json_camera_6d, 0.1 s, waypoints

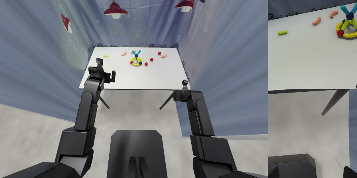R 322 59 622, 4 13 99, 100 7 -5, 65. L -175 -119 536, 6 -61 79, 98 19 6, 99. Base. Camera 672, -1 -50 -87
{"right": {"position": [0.322, 0.059, 0.622], "rotation": [0.074, -0.989, 0.132, 0.997, 0.069, -0.047], "gripper": 0.065}, "left": {"position": [-0.175, -0.119, 0.536], "rotation": [0.186, -0.768, -0.613, 0.980, 0.186, 0.064], "gripper": 0.099}, "base": [0.000, 0.000, 0.000]}

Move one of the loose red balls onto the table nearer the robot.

{"right": {"position": [0.322, 0.059, 0.622], "rotation": [0.072, -0.989, 0.131, 0.997, 0.067, -0.041], "gripper": 0.066}, "left": {"position": [-0.175, -0.119, 0.536], "rotation": [0.192, -0.768, -0.611, 0.980, 0.185, 0.076], "gripper": 0.099}, "base": [0.020, -0.003, 0.014]}
